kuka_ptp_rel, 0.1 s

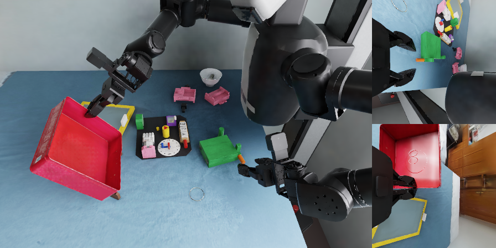R joints -100 -9 102 -79 -130 10 -57, 649 94 201, 76 13 -64, 17 -99 0, 2. L joints 115 49 49 -144 13 -17 -27, 85 194 51, 23 -75 -62, -95 -30 0, 60. Camera 315 703 724, -1 -73 -68, -100 1 0

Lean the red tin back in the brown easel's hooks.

R: PTP_REL {A1 0.59, A2 -0.07, A3 0.34, A4 -0.18, A5 0.55, A6 -0.59, A7 0.13}
R: GRIP(0.0)
